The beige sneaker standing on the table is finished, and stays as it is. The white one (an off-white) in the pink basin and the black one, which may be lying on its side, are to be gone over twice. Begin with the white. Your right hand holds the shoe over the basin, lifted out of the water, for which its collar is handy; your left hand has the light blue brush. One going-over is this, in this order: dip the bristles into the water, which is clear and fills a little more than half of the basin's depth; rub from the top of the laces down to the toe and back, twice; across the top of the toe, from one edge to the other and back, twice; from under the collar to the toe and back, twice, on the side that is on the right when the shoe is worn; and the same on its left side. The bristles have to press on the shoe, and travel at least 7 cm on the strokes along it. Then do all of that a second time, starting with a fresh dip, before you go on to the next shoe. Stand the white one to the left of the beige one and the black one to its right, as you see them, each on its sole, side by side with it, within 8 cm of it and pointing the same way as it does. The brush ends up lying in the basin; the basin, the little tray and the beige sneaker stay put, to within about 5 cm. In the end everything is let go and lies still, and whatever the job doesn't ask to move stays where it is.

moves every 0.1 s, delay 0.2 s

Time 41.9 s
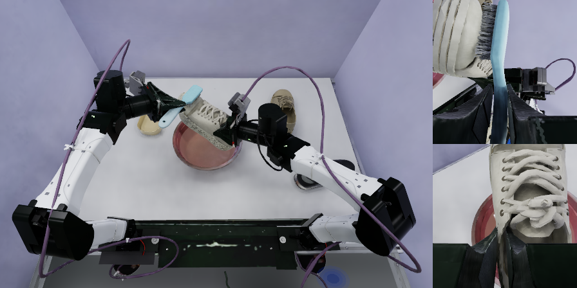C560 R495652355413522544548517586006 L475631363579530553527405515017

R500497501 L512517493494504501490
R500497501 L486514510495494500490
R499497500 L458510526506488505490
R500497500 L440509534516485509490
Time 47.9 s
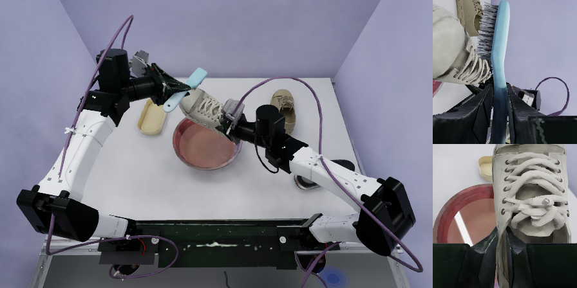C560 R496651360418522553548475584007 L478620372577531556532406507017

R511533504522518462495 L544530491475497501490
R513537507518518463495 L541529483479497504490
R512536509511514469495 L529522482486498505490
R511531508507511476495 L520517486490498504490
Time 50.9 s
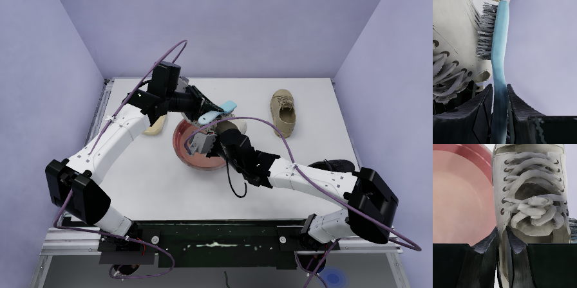C560 R495662359446536576533426558007 L499639364578552536539416537016

R499499499495505510495 L432502549483470492490
R498500498490508516495 L444503546472466486490
R500498500494507512495 L483503518481483492490
R501496502499504505495 L514501495494500499490
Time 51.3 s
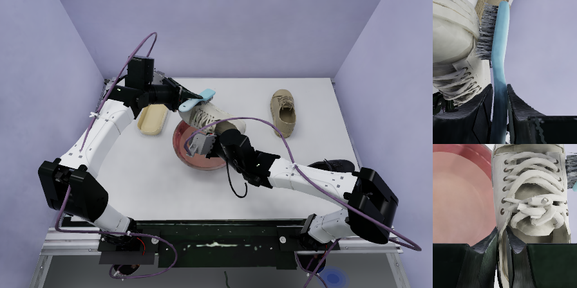C560 R494662358444536575534428560007 L481639378571550549526416547016

R502494504503502501495 L544497466503515504490
R501491505504501501495 L564495446505524504490
R501489506507499498495 L564496438509529506490
R500488506510498495495 L552497439514530508490
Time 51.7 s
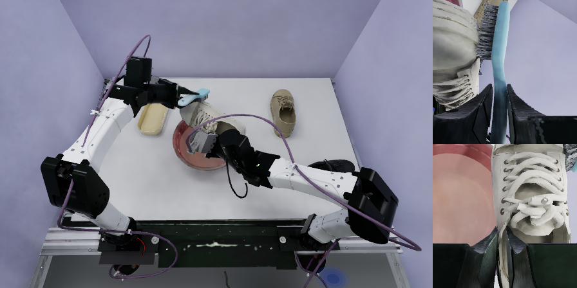C560 R494664358445538574538432563007 L483641380569552549521420556017

R501489505509498494495 L508494470515517507490
R501490505508498495495 L476492496514506506490
R501492504505500500495 L446491523505490502490
R500493503501502504495 L428491542497478498490
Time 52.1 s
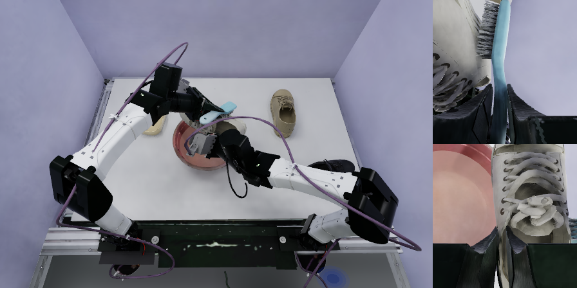C560 R494663358445537575533427561007 L500642366577553535538417540017

R499495501496506512495 L433494545484471491490
R498497499491509518495 L447496541473467484490
R499496501495507513495 L485496514482484490490
R500494503500504506495 L515495492495502498490
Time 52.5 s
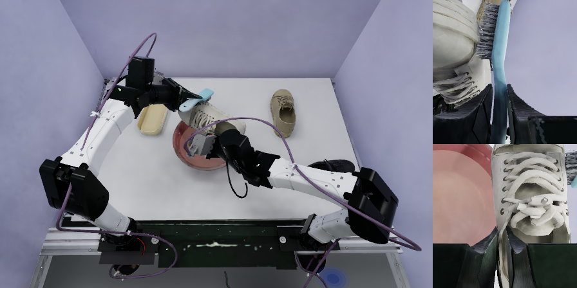C560 R494663358444537574533428561007 L480640379570551550527417549017

R501493504503502502495 L546493465502516502490
R501492504503502502495 L568493445503524502490
R500492504504501501495 L568496440502525502490
R500491504504501501495 L556498444501522502490
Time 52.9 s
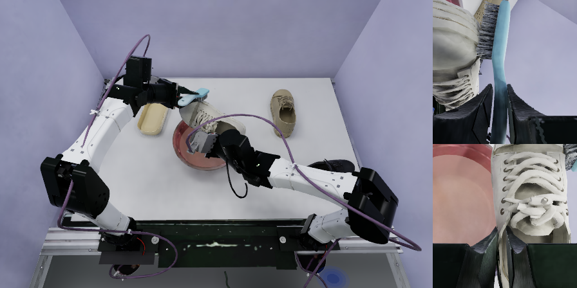C560 R494664358445538574539432563007 L483641379569553549521420556017

R501491504505500499495 L525490467507515502490
R501491504507499497495 L505483484513511503490
R501492504506499498495 L497479493513507502490
R500494503504500499495 L496475496512505500490
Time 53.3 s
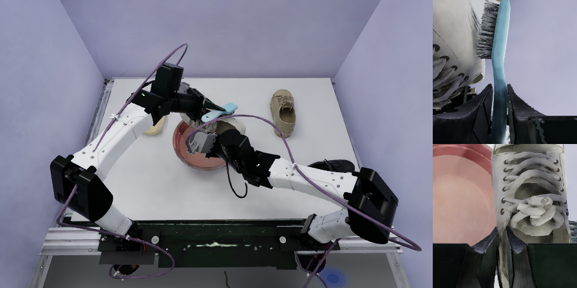C560 R494663358445537575537431562007 L502641365578553534534419549017

R498496501501499502495 L492467503512501499490
R496497500498499504495 L488460509514498498490
R493498499493497507495 L478452517518492497490
R490499498489495510495 L469449523520488498490
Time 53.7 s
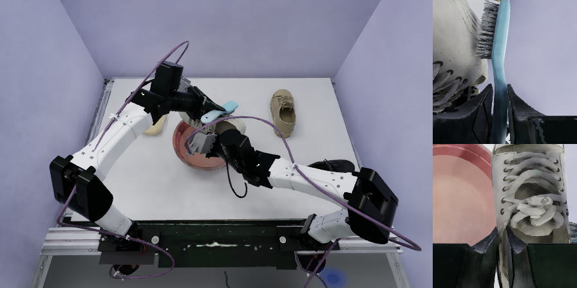C560 R494662358444536575535428560007 L501639366578552535537417541016

R486499497482492514495 L458444527525481498490
R484500496476491516495 L451437529529477498490
R482501495468490518495 L444432525534471499490
R480503493462488519495 L438435520535467499490
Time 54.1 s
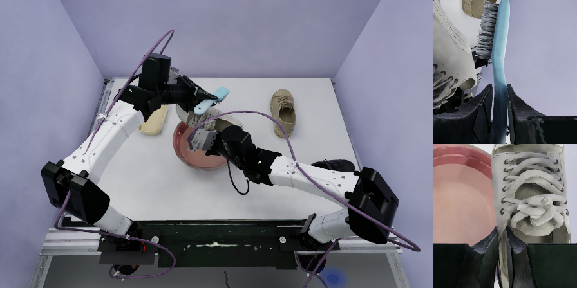C560 R492662358440536572538434565007 L495633372574548547533413536016

R481505493456488519495 L440447509534464498490
R484507492451488519495 L444455502533463496490
R489504490447488518495 L457468491530465494490
R493499488445488518495 L468474483527467491490
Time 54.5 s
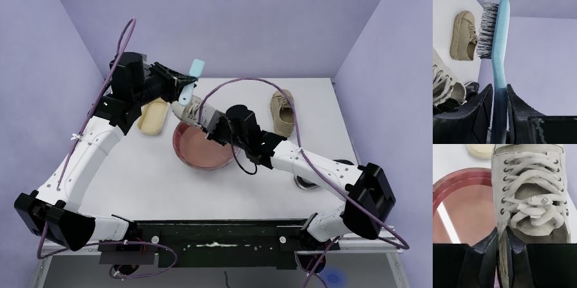C560 R488657362428541556544465583007 L478617376555526580525404515016

R497492484443488518495 L486485474524473487490
R500487479442489519495 L494492470521477485490
R505483474440489519495 L502501466518482483490
R509480470439488518495 L507506464515485482490
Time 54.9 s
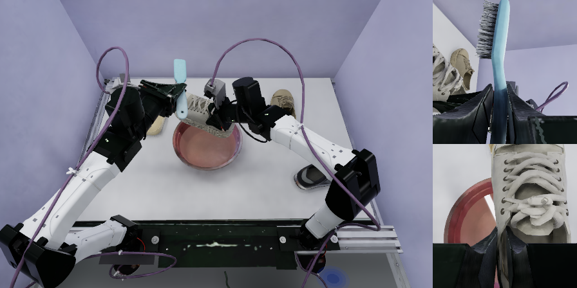C560 R488654368418546535544509590007 L472618369533507594519402500016

R513478466437488517495 L514509461512490482490
R517476464437489517495 L517510459509493482490
R520479462439490515495 L519508459507497483490
R522480461441491513495 L520508459505499484490
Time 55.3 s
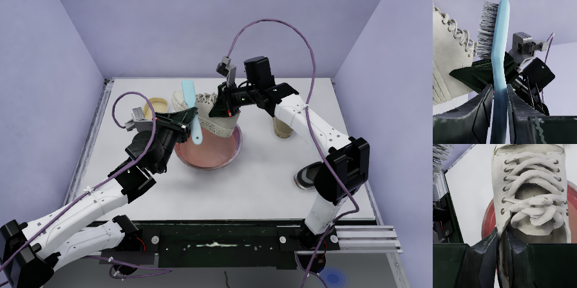C560 R491647370410542515537551578007 L481629356528495596511401492016

R518485464451491511495 L514502469504500487490
R514489467459492509495 L509501479502500490490
R508492469468491507495 L500496492502499492490
R504494470473491506495 L495494498501498494490
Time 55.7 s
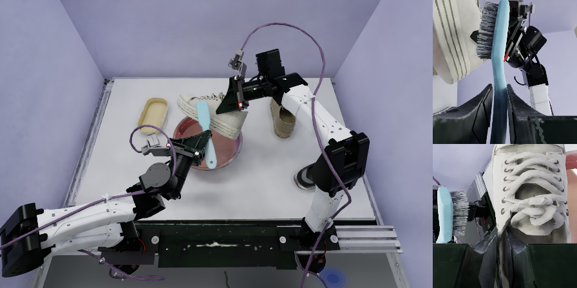C560 R497643369407536503532577555007 L491634342532489594501401488016

R502495472476491506495 L496496500501498496490
R502495473478491506495 L498498500
R502495474479491506495
R503496474479491506495
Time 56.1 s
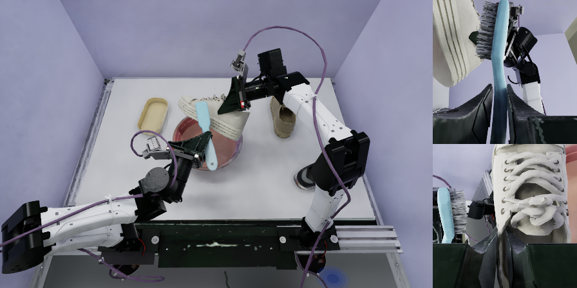C560 R498642368406535501531581549007 L490633341529485595495401486016

R503496475480492506495 L500502499
R503495477483493505495 L500502499
R502493480487493505495
R501494483490494504495
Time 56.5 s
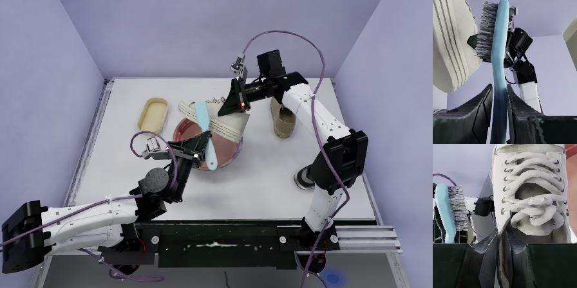C560 R498643366406534496529586543007 L490633341528485595495401486016

R501495486493495504495
R500495491496496503495
R500496494498497503495
R500498497
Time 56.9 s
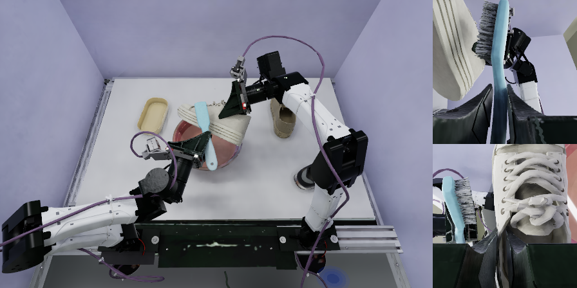C560 R498642362406531490526590536007 L490633341528485595495401486016

hold
hold
hold
R500502501
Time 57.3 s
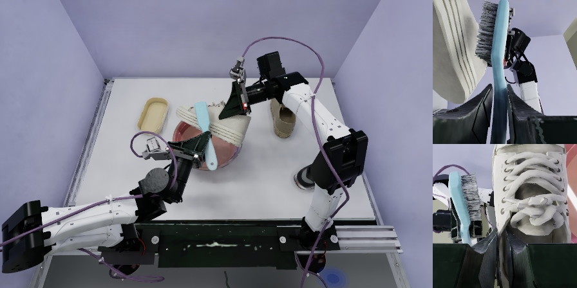C560 R498641361405529487523591534007 L490633341528485595495401486016

R500502501
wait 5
L505511498498502505490
L510522496496504508490
L511530499496503515490
L510534502498502520490
L498524514498497514490
L487513523499493507490
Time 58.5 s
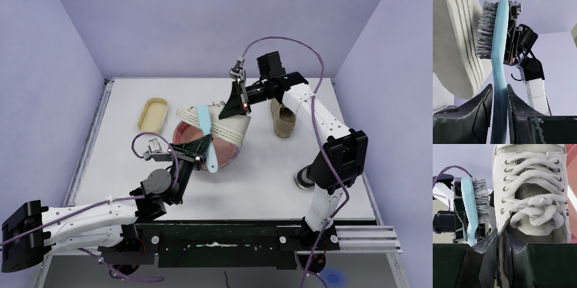C560 R498641361405529487523591535007 L491637340530489595500401488016

L467505540495486490490
L448501556492479476490
R499499498 L444503555489478464490
R499498497 L448506547489481458490
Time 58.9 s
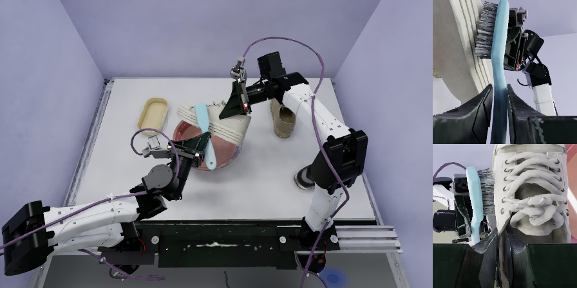C560 R499642362405529488524591535007 L487638346526490596500401490016

R499497496 L479506519493492479490
R499496496 L504505499497500502490
R500496497 L532507473502510521490
R500496497 L551509455505517532490
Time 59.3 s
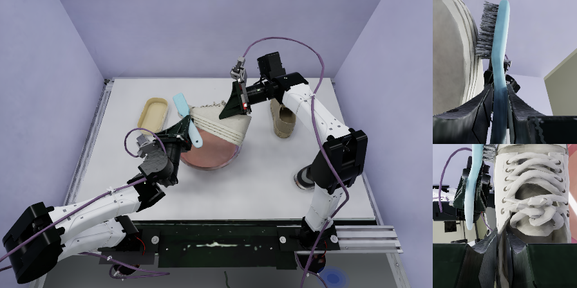C560 R499642362405530489525590535007 L474638358508492599470405495016

R500496498 L553513452507519536490
R500497498 L543517459508515537490
R500497499 L512514489506503528490
R500497499 L492509512504494519490
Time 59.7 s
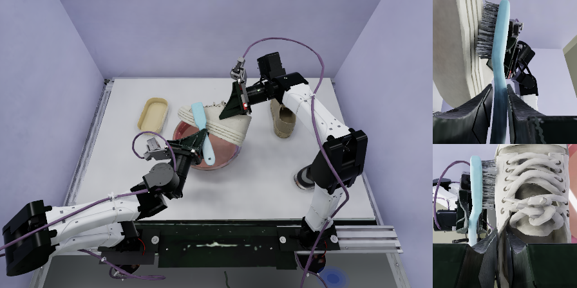C560 R499642362405530488524591534007 L489638345527491596490401494016

R500498500 L466502536498485497490
R500498500 L448496553493479478490
R500498500 L441498555490478464490
R500498500 L447502547490481457490
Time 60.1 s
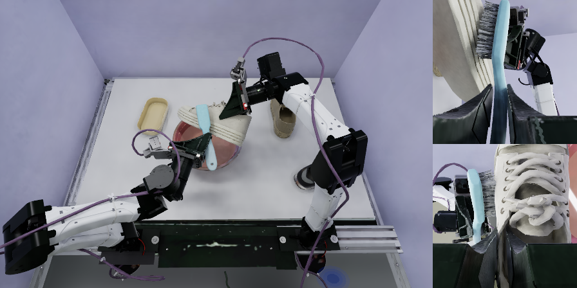C560 R499642362405529488524591534007 L487639346526491596500400490016

R500498500 L480503519494493478490
R500498499 L507503498498501501490
R500498499 L533504472502511519490
R500498499 L551505454505518528490
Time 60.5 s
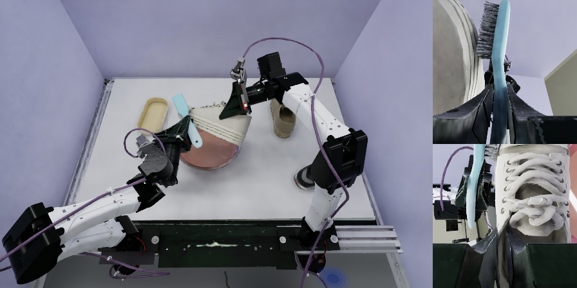C560 R499642362405529488524591534007 L474638358507492599471405495016

R500498500 L554507451504520524490
L543510459503517518490
L522506478504508516490
L509501488507503517490
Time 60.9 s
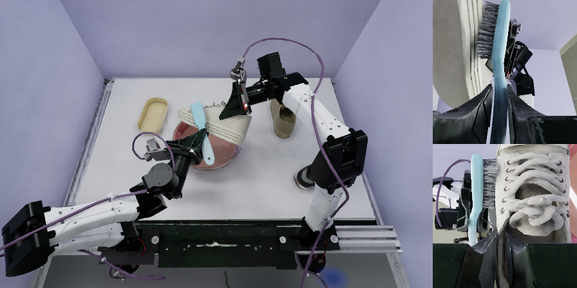C560 R499641361405529487523591534007 L488638344527491596485401495016

R500504504506502497495 L504487490508506513490
R500508507511503495495 L501473488509509508490
R499516510521505492495 L502471486506517509490
R499524513531506488495 L505473485503522513490
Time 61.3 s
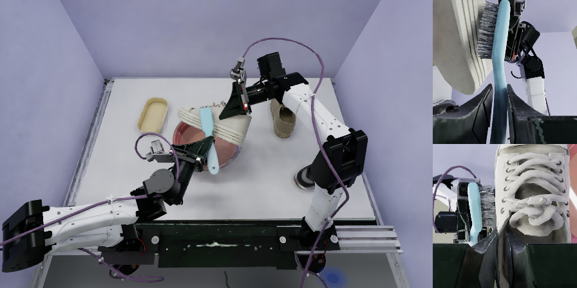C560 R499641361405528487523591534007 L492638340533491594494400492016

R497529514541508485495 L499488486496525519490
R495530515547508483495 L495504484490527524490
R493527519552509483495 L489530483481527528490
R493523524554509483495 L486548482473526529490
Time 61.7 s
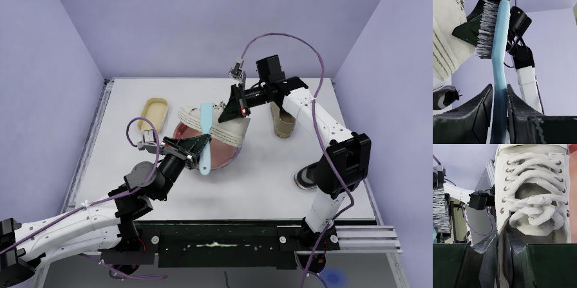C560 R498646361407536495528580553007 L489629336549491587500401489016

R496517528554510485495 L485559484464524528490
R499512531554511486495 L486563486458522525490
R504506531552512487495 L489557492455519520490
R506499532551513488495 L492551496454518515490
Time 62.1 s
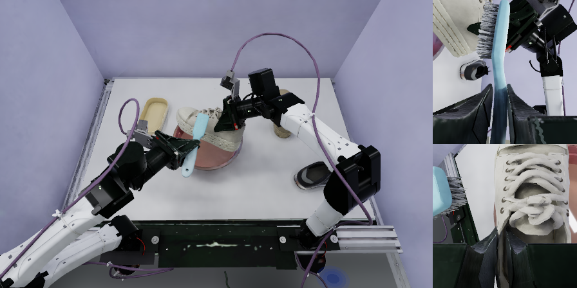C560 R495654358412546511535549580007 L482638336561523575523403511016

R509493530548513490495 L494546506454515510490
R510488529546513492495 L495540515456512506490
R508481526539511496495 L496548521463507504490
R504470523534508500495 L494558525469503505490
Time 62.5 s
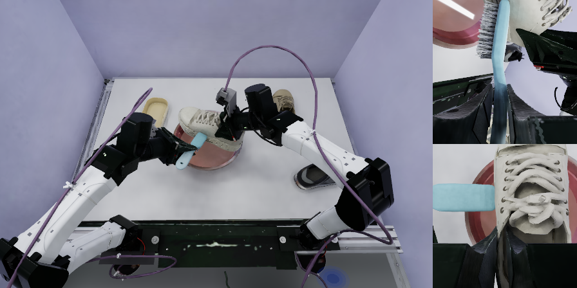C560 R496661358418550528541516590007 L479654339563561548539422548016

R499464521528506503495 L497558521482501503490
R500469525523508503495 L504545518494503499490
R503479527518510501495 L507532515501503497490
R504488527515511500495 L507527514503503496490
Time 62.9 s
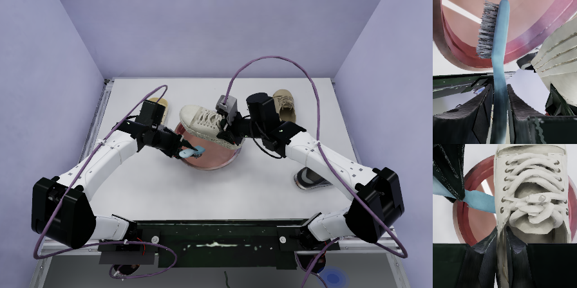C560 R497659356419547535540500592007 L478673346558578524544446571016

R505490526514511499495 L506512511504503496490
R505490526514511500495 L504500508505503496490
R505489525513510500495 L501482502504503497490
R504488523511509501495 L499470497503503497490
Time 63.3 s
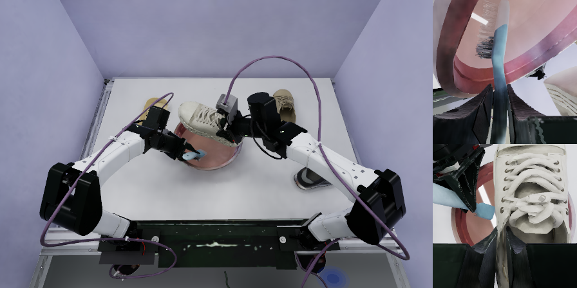C560 R496657357418544538540496592007 L479683349558578522545447572016

R504487518508509502495 L497451491503503495490
R505488513504508503495 L496433487503503492490
R510487509500508506495 L492423485510502486490
R515486506496508509495 L487423481514502482490
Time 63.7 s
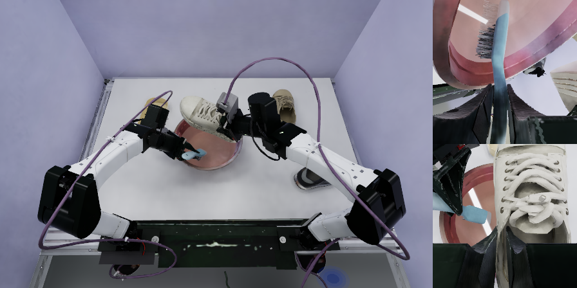C560 R497656361420541544544490589007 L479678348559578522545446571016

R519483510496508512495 L483430465523503481490
R521480515497508515495 L483435452530505482490
R514481517498506516495 L491442447535509485490
R505484514498503517495 L499440453539511486490
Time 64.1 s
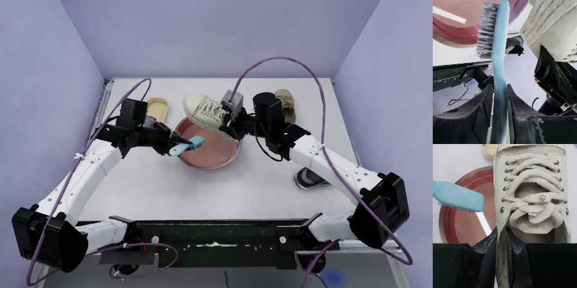C560 R500654362420537547548493587007 L474656342569563535534428560016

R493488502497499516495 L512439484536512489490
R486491493496496516495 L521441509530513491490
R483494485495495514495 L530451538520512494490
R482496480493495512495 L535452555517511494490
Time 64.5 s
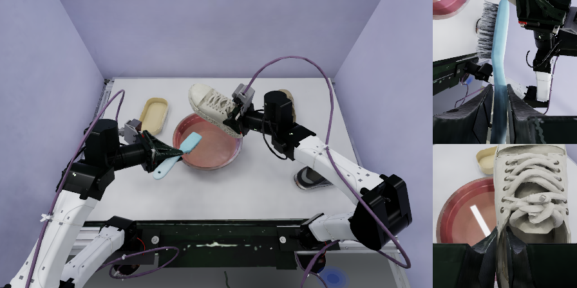C560 R502651365417527549551500586007 L473639328579538548526408530016

R482495477494495510495 L534459560515510495490
R484492476494495509495 L532467557513509495490
R490490482496497507495 L525473542512507496490
R493488487498498506495 L519474532513505496490
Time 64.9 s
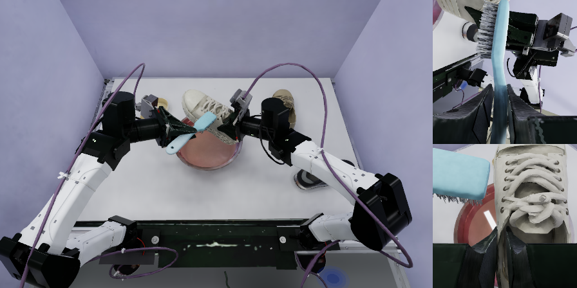C560 R498653360413523544547509588007 L483633344584535542526407524016

R492486489500497506495 L512478520512503497490
R496488495500499505495 L506479510511503497490
R499493499499501504495 L503478505510502497490
R500496501498502503495 L503479504510502498490
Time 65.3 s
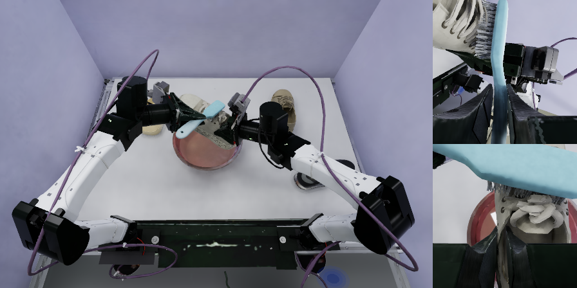C560 R495652355411521540543512589007 L488632353586533540526406521016

R500496501498502503495 L503480504509502498490
R500496501498502502495 L503480504509502498490
R500496501 L502483503508502498490
R501496501 L502491502505502499490
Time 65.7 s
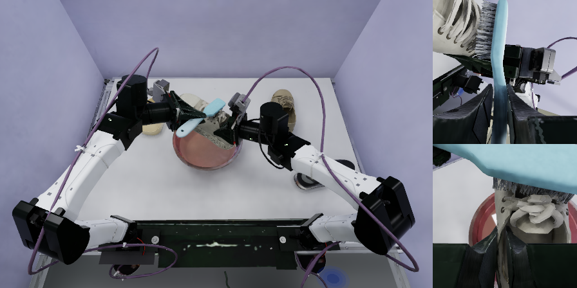C560 R495651355411520540543513589007 L488630354586531541525405518016

R501497502 L501498500
R501497502
R501499502
R501499502
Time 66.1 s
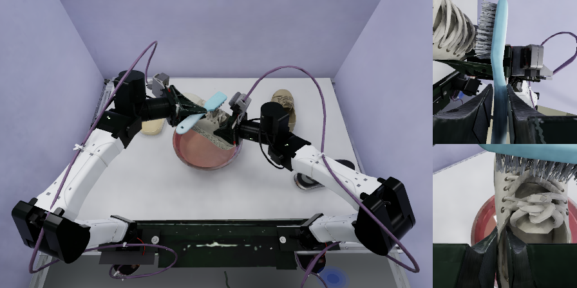C560 R495651355411519540543514589007 L489626354587527541524404512016

hold
hold
hold
hold
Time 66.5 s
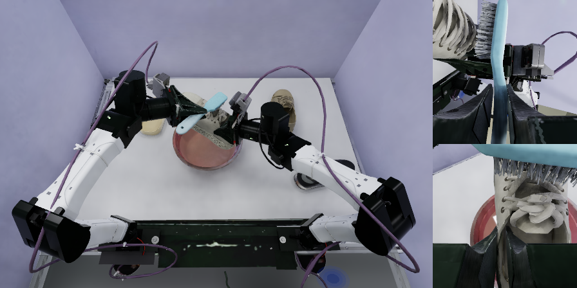C560 R495651355411519541544514589007 L489626354587527541524404512016

L499514501493501493490
L498527502486503487490
L498535502484502488490
L497536502484501493490
L486518509489495495490
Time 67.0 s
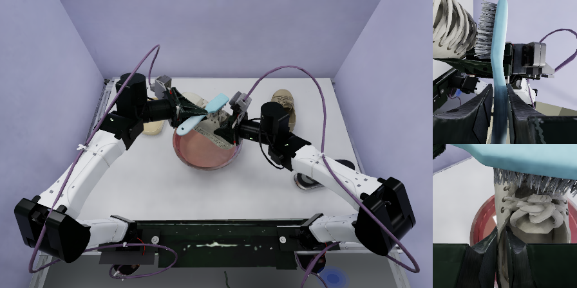C560 R495651355411519541544514589007 L489630354590524537519403516016

R499498500 L475509514492490496490
R499498500 L454512526502485501490
R499498500 L439514535513482507490
R499498500 L441513533512482508490
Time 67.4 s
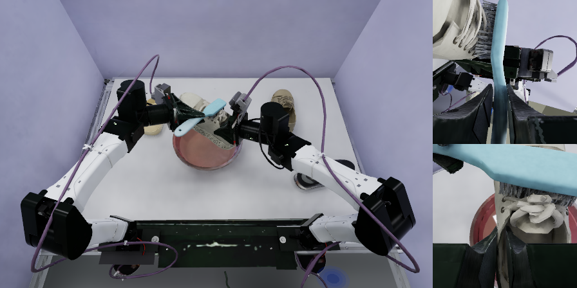C560 R495651355411520541545515588007 L486633356590522538513404523016

R499498500 L451511527507484506490
R499498500 L483510507498493501490
R499498500 L506510494492499498490
R499498500 L533509479483506494490
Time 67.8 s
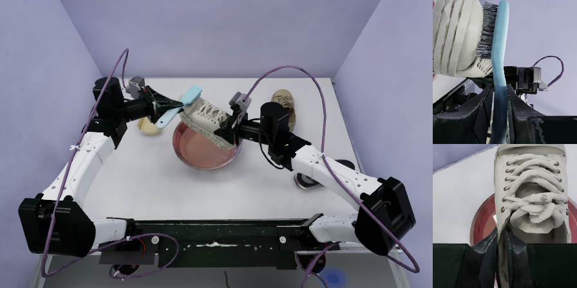C560 R495651355411520541545515588007 L470633366582520554514402515016

R499498500 L552509468476511490490
R499498500 L554511465482514494490
L544514470491513499490
L511514491495502501490
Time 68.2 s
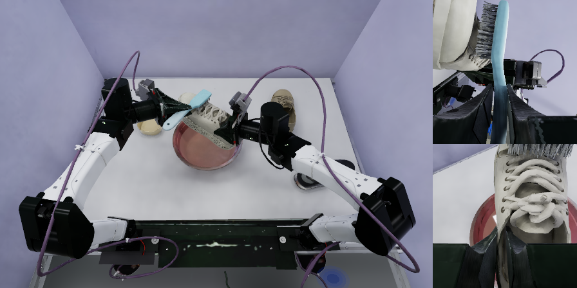C560 R495651355411520541545514588007 L480632360587520544512403522016

L485512509494493500490
L457514527505485505490
L439516537515481510490
L442514533513482509490
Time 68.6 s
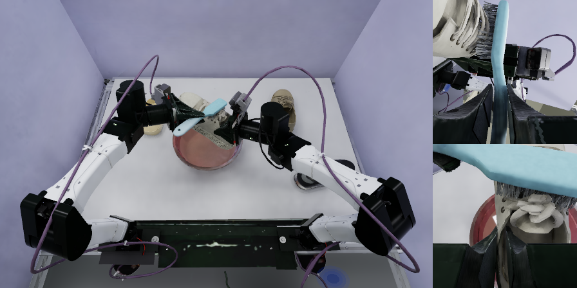C560 R495651355411520541544514588007 L486632356590520538512404524016

L452511525507485506490
L483510507498493501490
L506509494492499498490
L534509478484506494490
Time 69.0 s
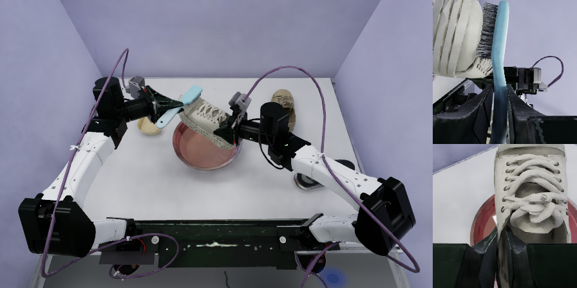C560 R495651355411520541544514589007 L470633366582520554514402515016

L553508467476511490490
L554511465482514494490
L543514470491513499490
R501499501 L520508486498506502490
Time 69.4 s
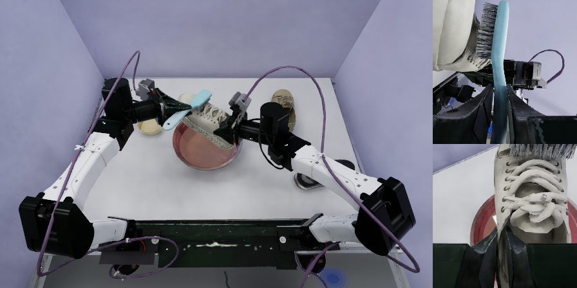C560 R495651355411520541544514589007 L480632360587520544511403521016

L505501498502501501490
R501501503504499499495 L494493508506496502490
R501503503506499497495 L488486514510494503490
R501504505512497494495 L480479527514490505490
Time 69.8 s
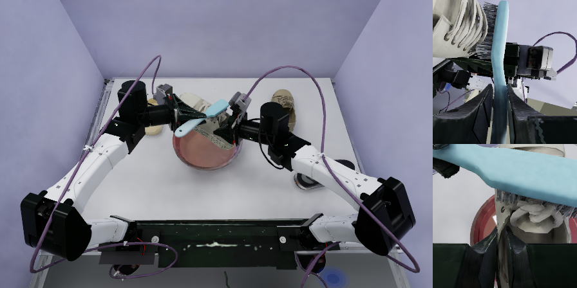C560 R495651355411520541544514589007 L489632354592520535513403522016

R501506507516496491495 L472479538516487507490
R502505507518496491495 L467490545511486509490
R502503507518496491495 L466503548505485510490
R502502505514497493495 L473514537499488509490
